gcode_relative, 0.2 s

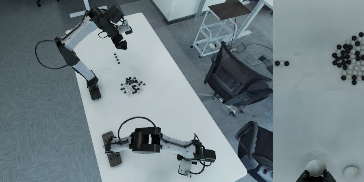R 376 -435 38, 5 -3 -100, -79 61 -5, 15. L 274 282 316, 46 2 -89, 1 -100 -2, 94. Camera 88 -423 994, 18 46 -87, 93 -37 0

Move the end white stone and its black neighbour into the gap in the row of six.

T1 G91 G1 X-0.1 Y0.4 Z-0.8 A0.3 B0.0 C-0.2 S11.6
